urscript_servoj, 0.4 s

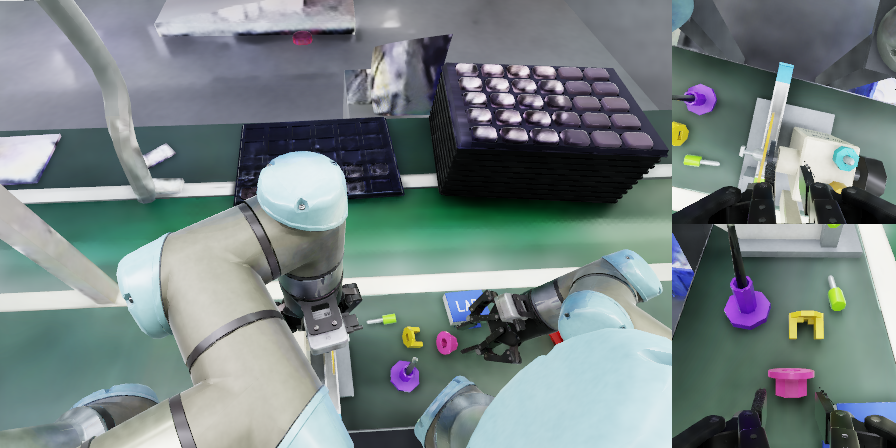R joints 40 -101 145 -108 -71 34, 280 -249 50, -2 54 -84, 100 4 0, 42. L joints 30 -113 122 -98 -93 -73, 261 49 231, -7 1 -100, -24 97 3, 22. Camera 86 26 770, 56 -3 -83, -5 -100 0
servoj([0.7048, -1.7651, 2.5376, -1.8832, -1.2429, 0.5967]) # right
rq_move(132) # right
servoj([0.5207, -1.9663, 2.1352, -1.7126, -1.6229, -1.2776]) # left
rq_move(191) # left

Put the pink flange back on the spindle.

rq_move(134) # right
servoj([0.8886, -1.8768, 2.0297, -1.4646, -1.8866, -1.3428]) # left
